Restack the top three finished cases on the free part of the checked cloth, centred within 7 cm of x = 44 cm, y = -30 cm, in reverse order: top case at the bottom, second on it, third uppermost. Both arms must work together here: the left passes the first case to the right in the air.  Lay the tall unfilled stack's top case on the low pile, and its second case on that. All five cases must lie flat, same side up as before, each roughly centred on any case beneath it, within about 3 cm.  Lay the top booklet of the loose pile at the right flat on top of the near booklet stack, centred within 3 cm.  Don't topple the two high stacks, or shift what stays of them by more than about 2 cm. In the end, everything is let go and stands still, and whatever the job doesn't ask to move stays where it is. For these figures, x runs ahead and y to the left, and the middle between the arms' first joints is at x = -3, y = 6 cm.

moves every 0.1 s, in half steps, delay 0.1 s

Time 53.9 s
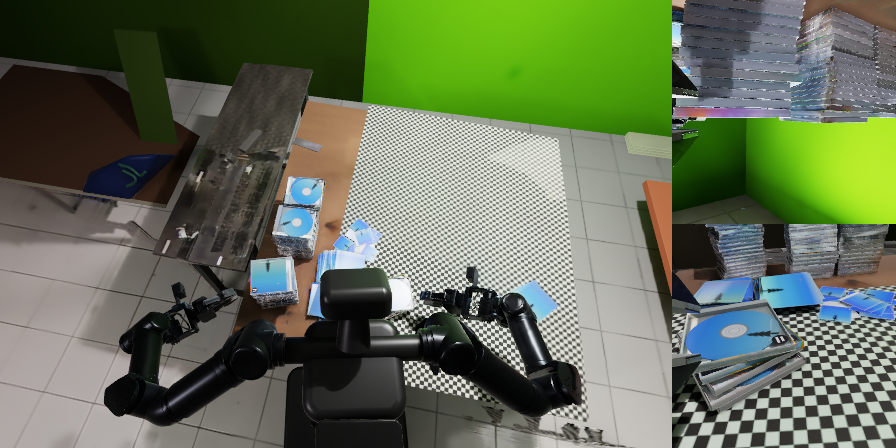C560 R575810360421554528551584483032e627750278 L415789359586500551500400500024e387745274

R502504496
hold
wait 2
R488500501
R478496502
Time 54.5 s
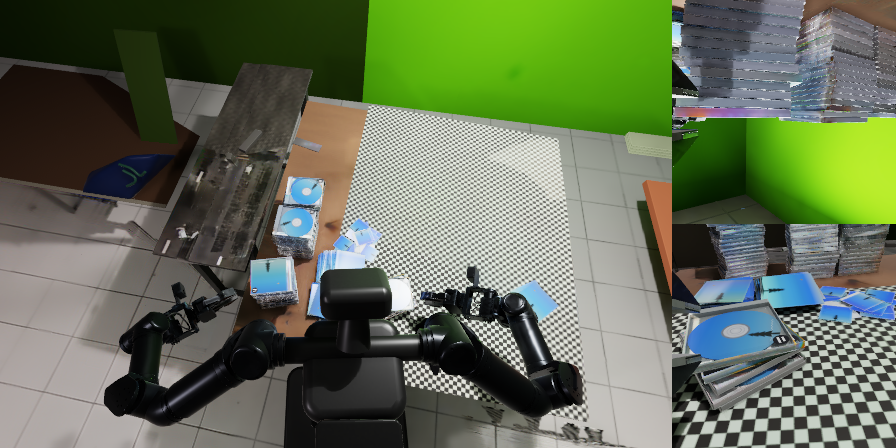C560 R575810359421555528552584482032e627750278 L415789359586500551500400500024e387745274

R454490506500496502496
R441488509500494502500
R433484511500492502493
R431484514502492502495
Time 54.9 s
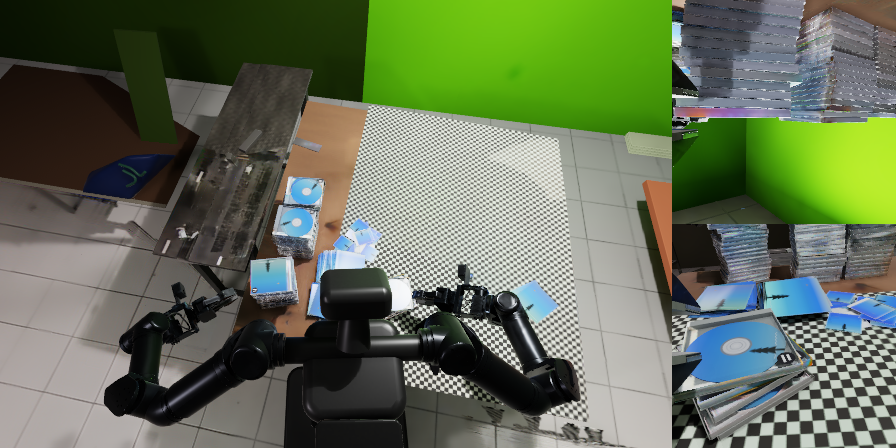C560 R566808360420554525552584483029e627751279 L415789359586500551500400500024e387745274

R431484512502492502493
R431482512502492502495
R431482512502492502494e505508536
R431482514502492502500e503510538
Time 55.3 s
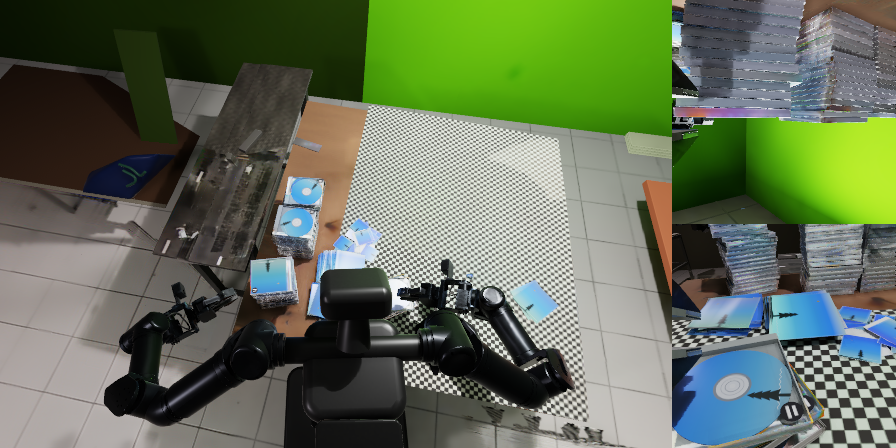C560 R553806362418554522552584486021e627754284 L415789359586500551500400500024e387745274

R431484512500492500494
R429482512500492502495
R429480512502492502493
R429480514502492502495
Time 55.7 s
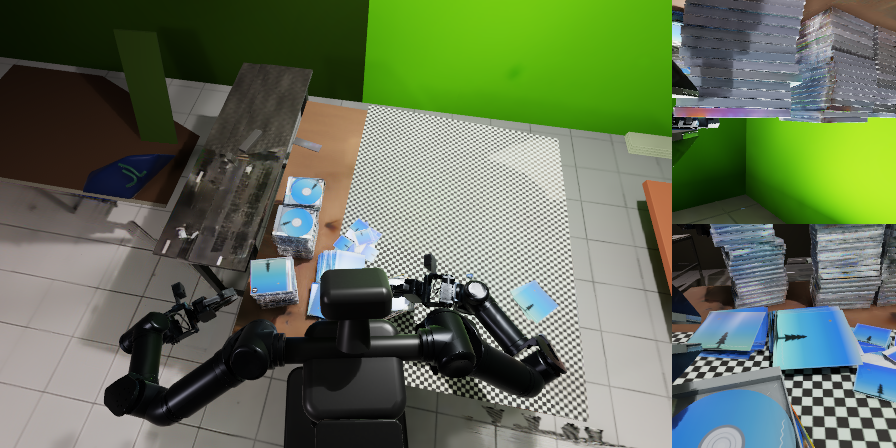C560 R539803364418554517552584488015e626757291 L415789359586500551500400500024e387745274

R429478516502492504495
R429478516502492504500
R429478516502494504500
R427478516502494504500
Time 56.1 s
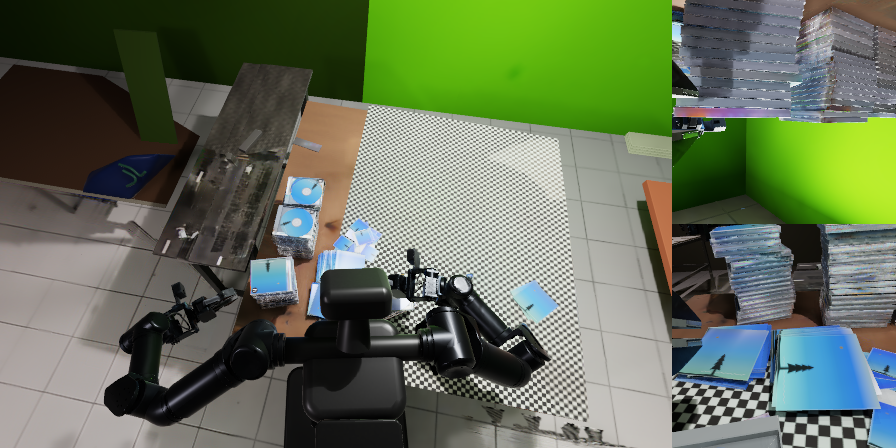C560 R526801366416553513552585490008e621764299 L415789359586500551500400500024e387745274

R427478514502492504500
R429478514502492504500
R429480516502494502493
R429480514502494502493
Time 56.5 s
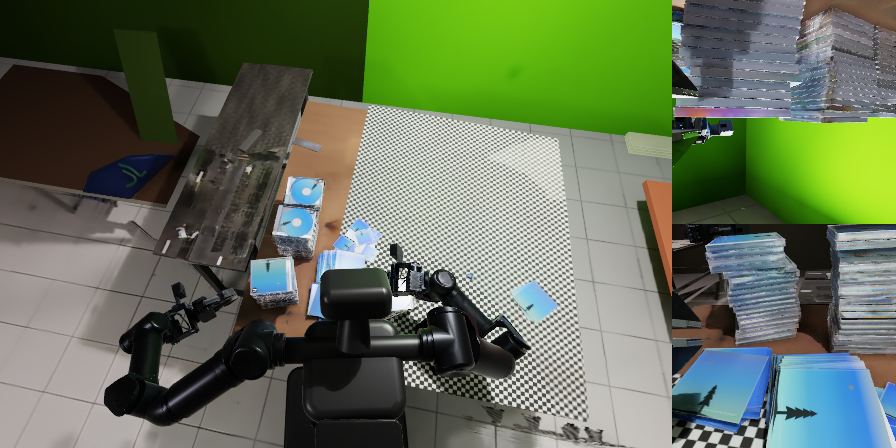C560 R510798369415553509552585494003e612772307 L415789359586500551500400500024e387745274

R427478514502492504500
R429480514500492504500
R429480514500494502500
R429480514502494502500
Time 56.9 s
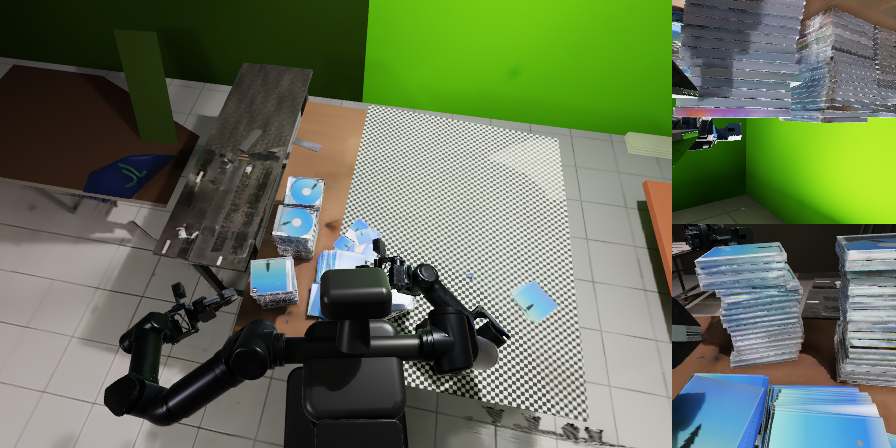C560 R498795371415552506551586496000e604777315 L415789359586500551500400500024e387745274

R429480512502494502500
R429480514500494502500
R431480512500492502500
R437482511502494502500
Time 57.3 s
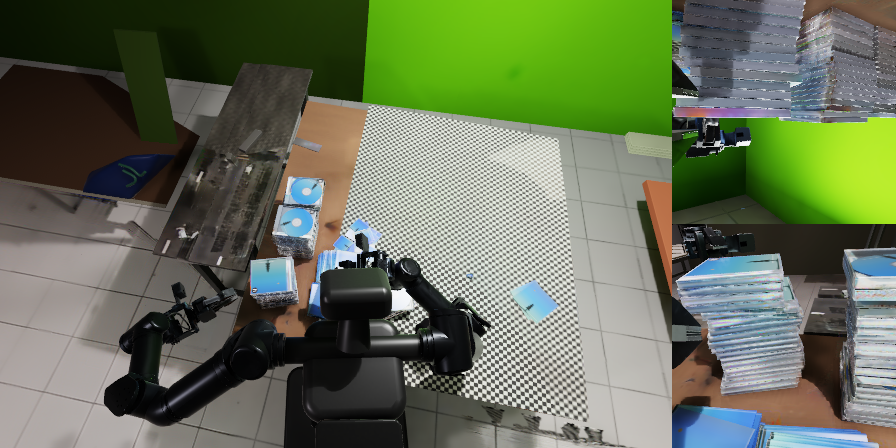C560 R483792373414551501551586498000e593780323 L415789359586500551500400500024e387745274

R455486510
R464488507500496502500
R468492507
R470490506502496500500
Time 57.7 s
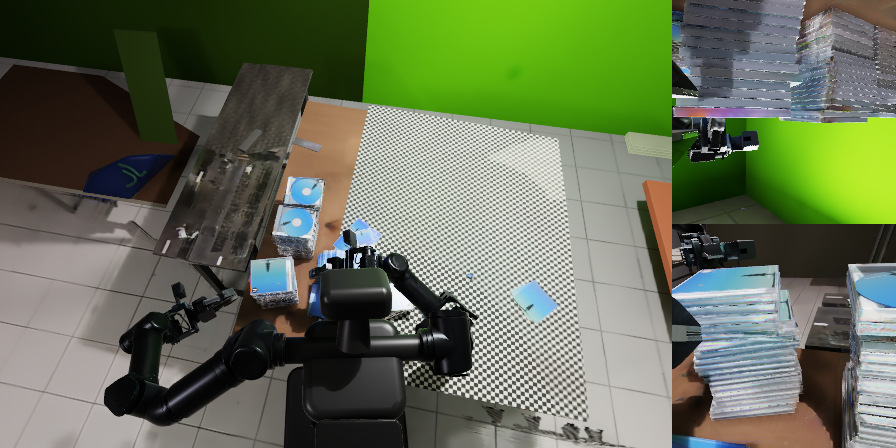C560 R476790374414550500550586499000e586781327 L415789359586500551500400500024e387745274

R474492504
R478494504
R486496503500498500500e502490520
R488496503e506488522
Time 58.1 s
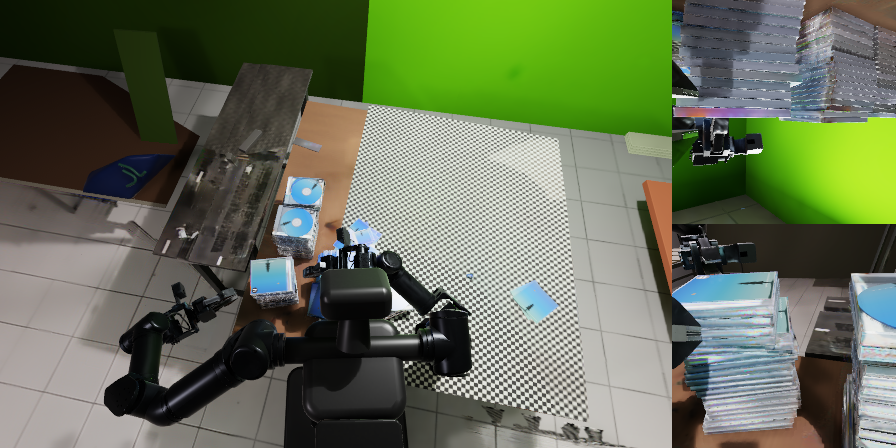C560 R471789375413550499550587501000e583781330 L415789359586500551500400500024e387745274

R490498505
R488498503
R486496503500498502500
R488496503
